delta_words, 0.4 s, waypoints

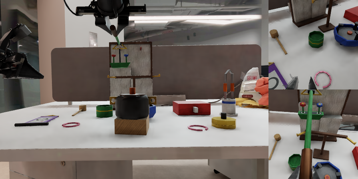R -55 -156 490, -2 36 93, 100 0 2, 14. L -264 -28 456, 56 34 76, 81 -1 -59, 14. Camera 118, 0 3 100, 100 2 0

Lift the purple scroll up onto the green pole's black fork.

R left 4 down 3 away 20 tipaway 1 tipleft 1 close 14 L right 0 open 1
